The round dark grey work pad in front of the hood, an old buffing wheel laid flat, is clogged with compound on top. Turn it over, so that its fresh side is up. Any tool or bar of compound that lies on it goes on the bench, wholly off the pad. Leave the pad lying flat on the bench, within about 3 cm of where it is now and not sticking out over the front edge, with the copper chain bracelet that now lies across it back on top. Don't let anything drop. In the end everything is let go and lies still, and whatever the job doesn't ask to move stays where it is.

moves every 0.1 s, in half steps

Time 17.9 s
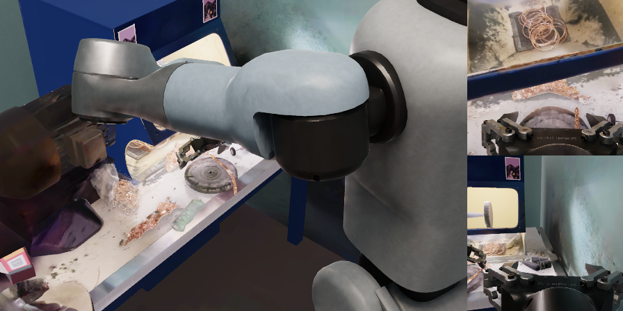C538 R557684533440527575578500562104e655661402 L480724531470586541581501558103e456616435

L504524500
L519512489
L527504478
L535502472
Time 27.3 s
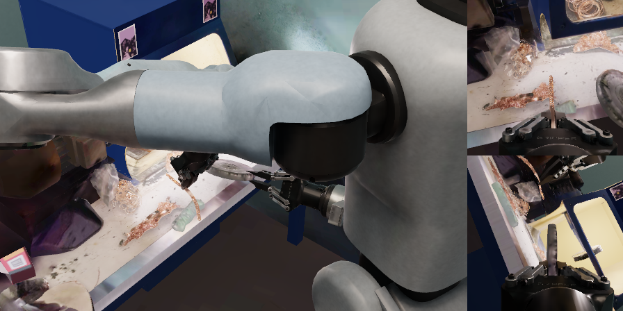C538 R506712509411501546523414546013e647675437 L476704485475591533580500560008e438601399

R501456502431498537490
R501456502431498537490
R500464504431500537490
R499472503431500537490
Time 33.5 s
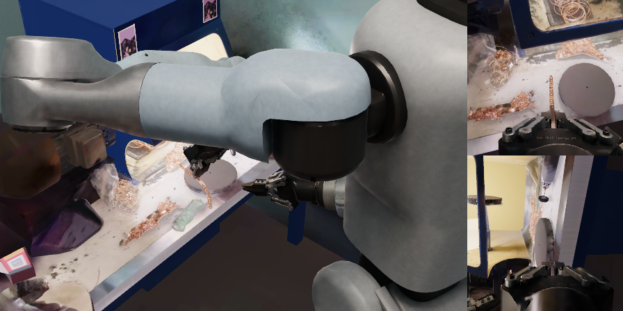C538 R505722508412526539524597489010e649674438 L482707499476591533580500560008e442604414

R561488475503508507529 L535522596
R562490477503510507524 L533524593e545540580
R554492479503508507534 L529532579e544544565
R547492487503506507522 L526538568
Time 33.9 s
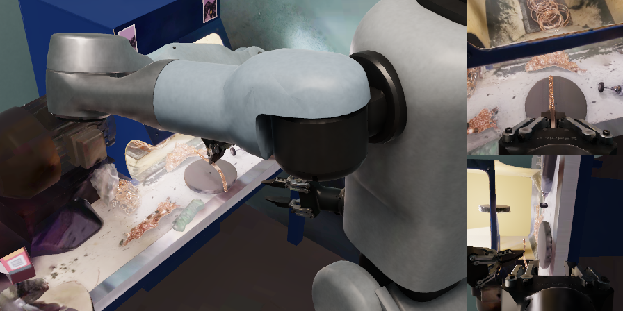C538 R516720503413520545517598490045e657670432 L489712517475591533580500560008e451611429

R532494493504504505520 L517540545
R522498496504504503510 L512538530
R511498499501502502505 L505534515
R504500500 L505528506
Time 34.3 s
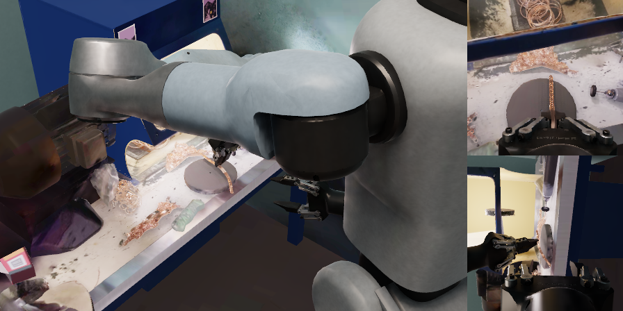C538 R520719502413517546515598491060e659668429 L492719522475591533580500560008e455615434

L501518502
L502510499
L502504499
hold
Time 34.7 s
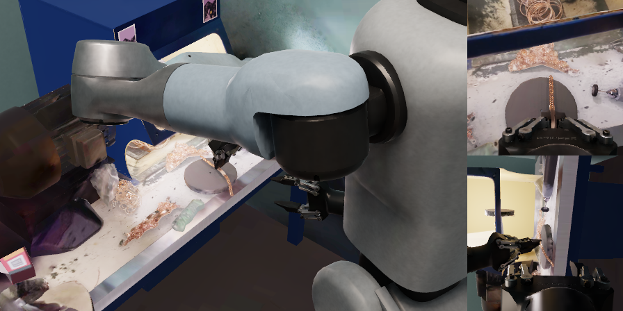C538 R520719503413518547515598491060e659668429 L492720523475591533580500560008e456616435

L502504499498500501518
L502504499498500501518
L500502500500500500514
hold
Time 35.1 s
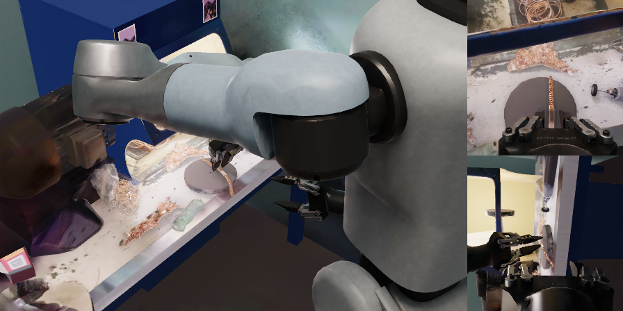C538 R520719503413517547515598491060e659668429 L492720523475591533580500560024e456616435

hold
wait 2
L503494496
L504486494
L508466485
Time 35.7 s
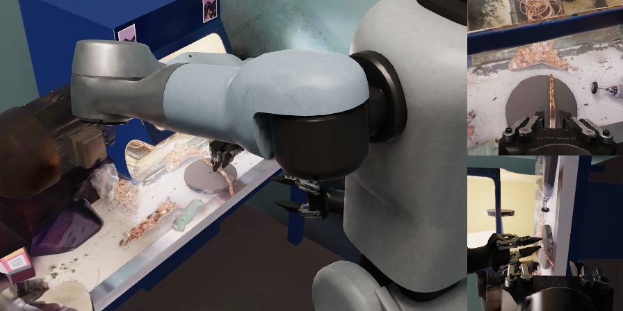C538 R520719503413517547515598491060e659668429 L492719521475591533580500560024e455615434

L512450479
L522436463500500500516
L528432447500500500516
L532436441502502499527
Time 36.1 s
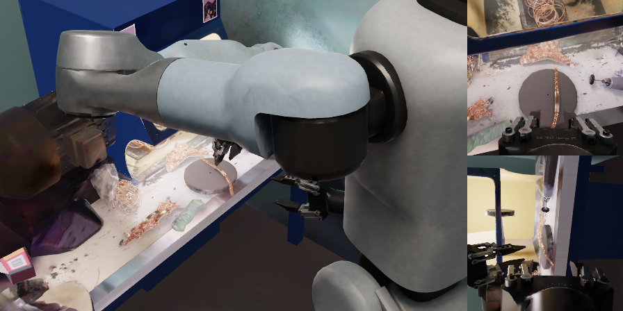C538 R520719503413517547515598491060e659668429 L496708512474591532579501561040e452610431

L530446437501502497519
L521462452499502498517
L515474471500502500509e493462499
L507486488502500499505e498466505
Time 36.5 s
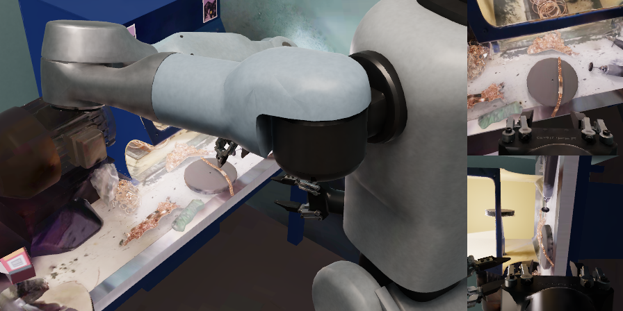C538 R520719503413517547515598491060e659668429 L499701504475591532580500560060e449606428

L501492497
hold
hold
hold
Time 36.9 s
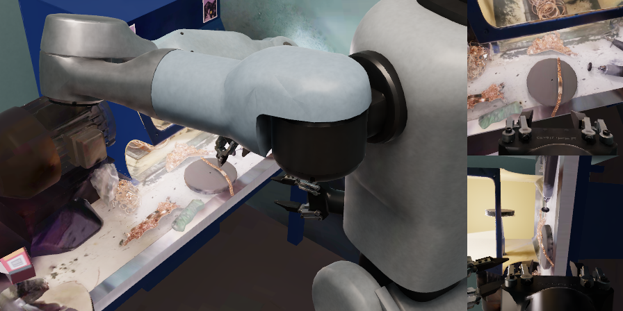C538 R520719503413517547515598491060e659668429 L500701504475591533580500560060e449604428

hold
hold
hold
hold
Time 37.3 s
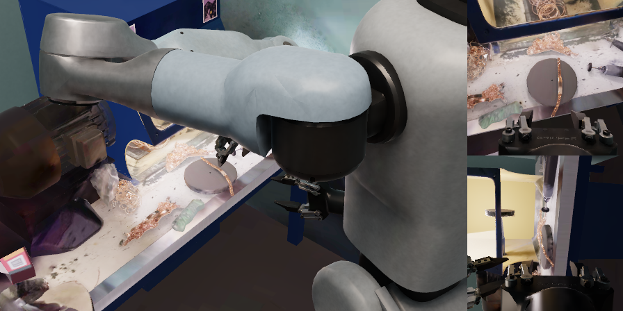C538 R520719503413517547515598491060e659668429 L500701504475591533580500560060e449604428

hold
hold
hold
hold
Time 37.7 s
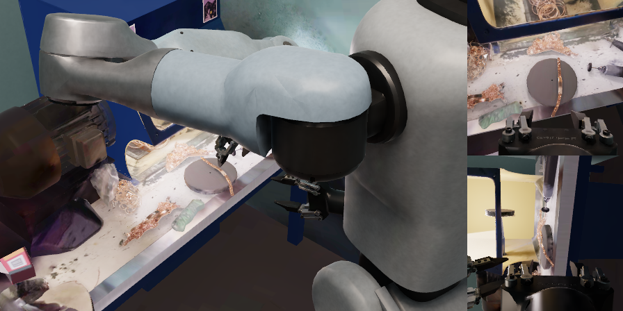C538 R520719503413517547515598491060e659668429 L500701504475591533580500560060e449604428

hold
hold
hold
hold
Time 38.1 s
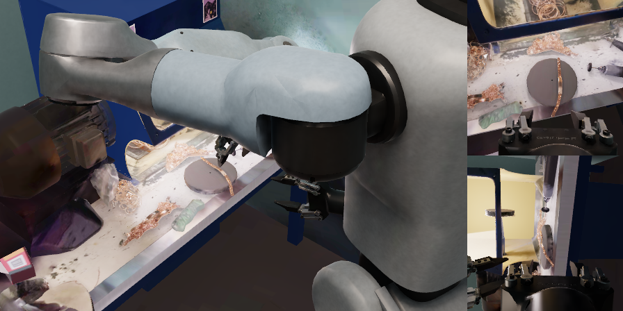C538 R520719503413517547515598491060e659668429 L500701504475591533580500560060e449604428

done
